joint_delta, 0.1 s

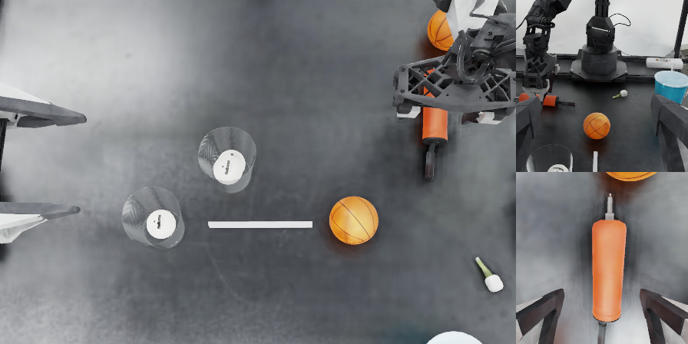R joints -35 -3 46 -2 46 62, 153 -247 30, 1 1 -100, -9 -100 -2, 81. L joints 0 -56 69 0 -14 -1, 3 173 297, 1 -100 1, -100 -1 3, 80. Camera -153 -6 793, 28 1 -96, 0 -100 -1

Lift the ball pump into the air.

R499511512499493499500
